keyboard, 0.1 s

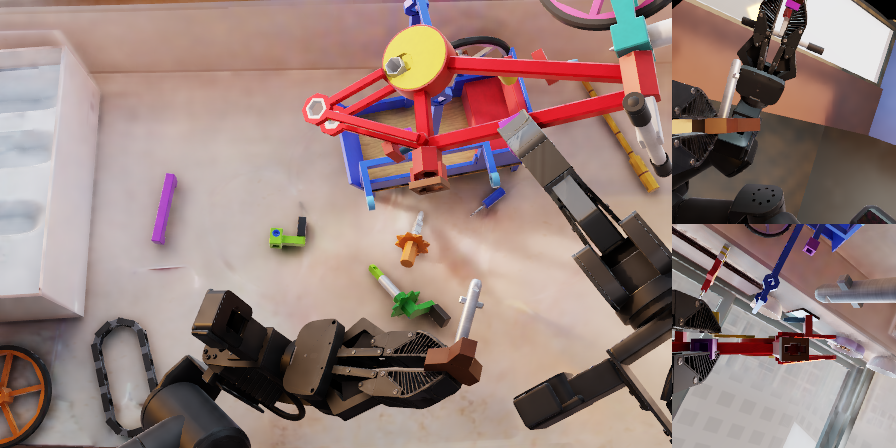R 115 527 255, -47 15 87, -43 -90 -8, 18. L 53 613 82, 78 -61 -10, -27 -19 -94, 14. Camera 909, -6 94 33, 100 6 0

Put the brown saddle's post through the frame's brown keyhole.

R> d13 f6 s11 e3 j5 x18 L> d4 r2 k1 l1 x14
